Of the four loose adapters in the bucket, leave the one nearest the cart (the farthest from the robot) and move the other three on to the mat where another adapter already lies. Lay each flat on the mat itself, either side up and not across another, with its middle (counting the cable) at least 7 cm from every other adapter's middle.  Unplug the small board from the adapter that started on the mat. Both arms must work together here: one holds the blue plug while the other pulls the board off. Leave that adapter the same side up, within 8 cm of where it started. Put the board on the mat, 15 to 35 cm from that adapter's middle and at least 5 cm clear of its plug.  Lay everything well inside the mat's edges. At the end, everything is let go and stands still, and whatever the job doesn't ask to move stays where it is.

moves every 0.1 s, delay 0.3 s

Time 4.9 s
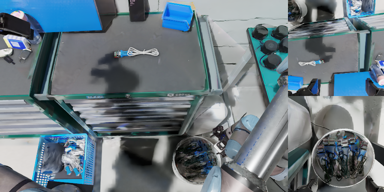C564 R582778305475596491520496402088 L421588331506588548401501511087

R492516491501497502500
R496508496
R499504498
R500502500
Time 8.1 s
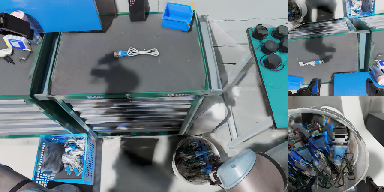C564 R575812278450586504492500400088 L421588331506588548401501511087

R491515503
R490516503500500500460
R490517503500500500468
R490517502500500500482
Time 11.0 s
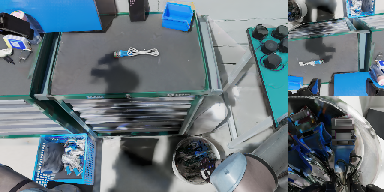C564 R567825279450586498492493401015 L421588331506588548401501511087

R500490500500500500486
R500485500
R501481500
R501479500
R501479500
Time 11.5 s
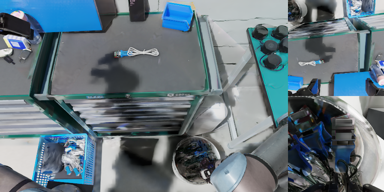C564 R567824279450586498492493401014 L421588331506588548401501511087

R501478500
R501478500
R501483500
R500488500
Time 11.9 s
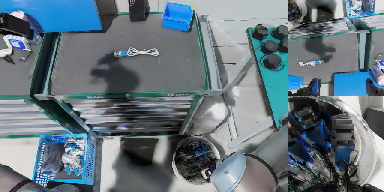C564 R567819279450586498492493401014 L421588331506588548401501511087

R500493500
R500496501
R500498501
hold
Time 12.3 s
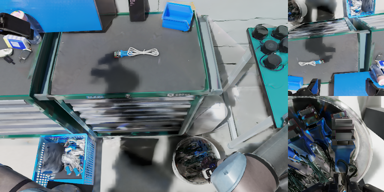C564 R567816279450586498492493401014 L421588331506588548401501511087

hold
hold
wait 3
R502499500
R506496502499499499490
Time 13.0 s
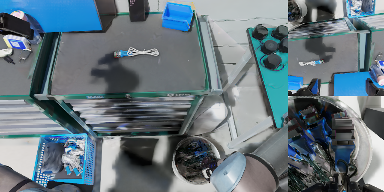C564 R567815280450586498492493401014 L421588331506588548401501511087

R513492505497499498490
R521486509496499497490
R529478514494498495490
R536470520492498494490
R541461525491498492490
R544451531490498490490
R545440536489498488490
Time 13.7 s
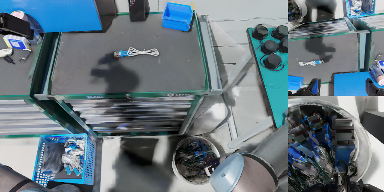C564 R573811282452588494493490401014 L421588331506588548401501511087

R544429540489498486490
R540418543489498484490
R534408545489498482490
R527398546490499480490
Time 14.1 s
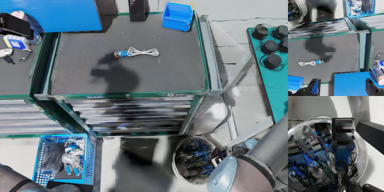C564 R583799290460591486494482402014 L421588331506588548401501511087

R518390545491499479490
R509383542493499477490
R499377536494500476490
R490373529496500476490
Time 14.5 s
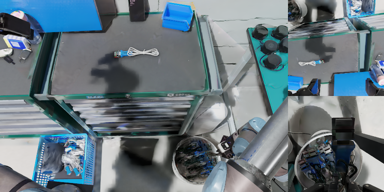C564 R592777301474594477492474404014 L421588331506588548401501511087

R489402520498500481490
R484402513500500481490
R479401506501501481490
R474393500503501479490
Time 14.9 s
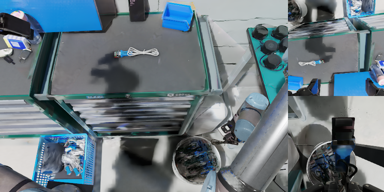C564 R592751309490596473487472405014 L421588331506588548401501511087

R470388493505501478490
R467389485507501478490
R466394477508501478490
R468401470509501479490
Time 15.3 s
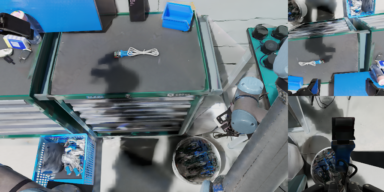C564 R586723311508596474482475405014 L421588331506588548401501511087

R470410466510502481490
R473419463511502483490
R477429461512501485490
R481438462512501486490
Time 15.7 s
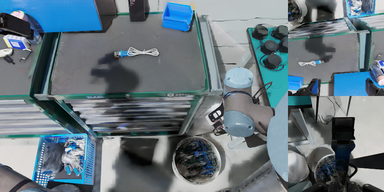C564 R579701307523595479478484404014 L421588331506588548401501511087

R485448463511501488490
R488457467510501490490
R491466471509501492490
R494474477507501493490
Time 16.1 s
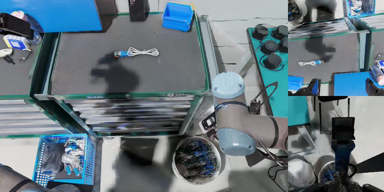C564 R573683298535593488476496403014 L421588331506588548401501511087

R496482483505500495490
R498488489503500497490
R499493494
R500497497
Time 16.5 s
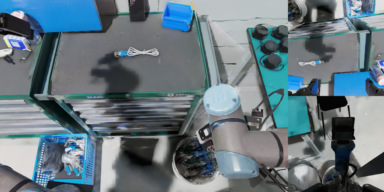C564 R570673290542590495475507403014 L421588331506588548401501511087

hold
hold
hold
hold
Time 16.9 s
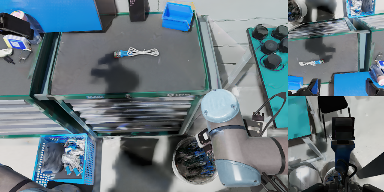C564 R570672288544590496475508403014 L421588331506588548401501511087

R499499504501501500490
R496499514504504502490
R491498529509509504490
R484496548514515507490
R478496568519521510490
R472496586524527513490
R467496603527532516490
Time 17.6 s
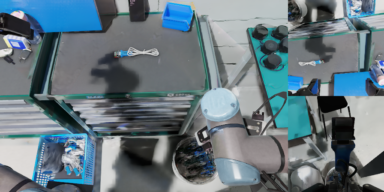C564 R569671292542591498471512405014 L421588331506588548401501511087

R462497617530536520490
R459499627531539523490
R467500601524531519490
R466502605523531521490
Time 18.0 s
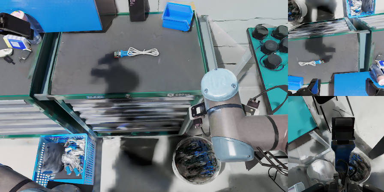C564 R563671310534594507452523416014 L421588331506588548401501511087

R465504608523532523490
R461505618524534526490
R459507623524536529490
R459509621523535531490
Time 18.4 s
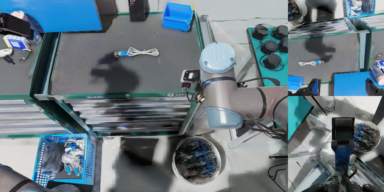C564 R553671339520596522423529442014 L421588331506588548401501511087

R461511613520532531490
R465511601518528529490
R470511585515524526490
R476510568511519521490
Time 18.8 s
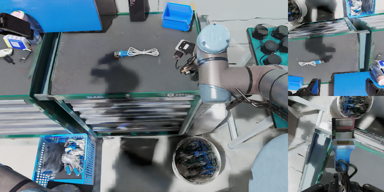C564 R543672368506593537405516473014 L421588331506588548401501511087

R483508549508514516490
R489505532505509511490
R494503519503505506490
R497501510502503503490
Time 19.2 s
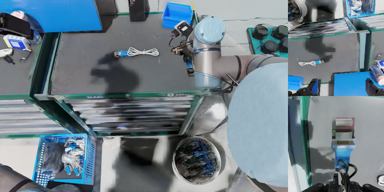C564 R536675387495588547400498492014 L421588331506588548401501511087

R499501506
R500500503
R500500502
hold
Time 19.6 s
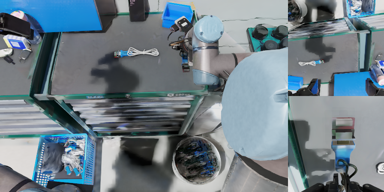C564 R534676391493587550400494497014 L421588331506588548401501511087

hold
hold
hold
hold
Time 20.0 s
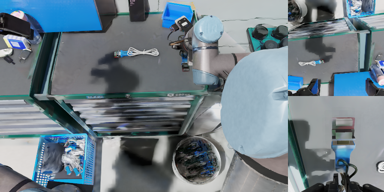C564 R534676392493586550400493497014 L421588331506588548401501511087

R500505500
R500510500
R500515500
R500518500
R500521499
R500522498
R500521498
R500519498
